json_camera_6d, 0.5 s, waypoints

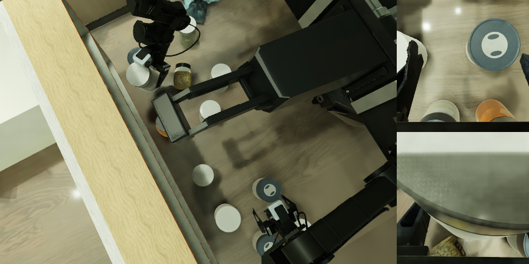R -177 -190 903, -40 71 57, -81 -57 15, 82. L 233 244 832, -25 -39 89, 88 -48 4, 100. Camera 1055, 0 -18 -98
{"right": {"position": [-0.177, -0.190, 0.903], "rotation": [-0.434, 0.404, -0.805, -0.806, -0.573, 0.148], "gripper": 0.082}, "left": {"position": [0.233, 0.244, 0.832], "rotation": [-0.409, -0.789, -0.459, 0.877, -0.478, 0.039], "gripper": 0.100}}

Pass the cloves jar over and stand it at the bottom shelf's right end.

{"right": {"position": [-0.308, -0.195, 0.931], "rotation": [-0.461, 0.091, -0.883, -0.421, -0.898, 0.128], "gripper": 0.058}, "left": {"position": [0.357, 0.341, 0.856], "rotation": [-0.519, -0.740, -0.427, 0.792, -0.604, 0.083], "gripper": 0.101}}
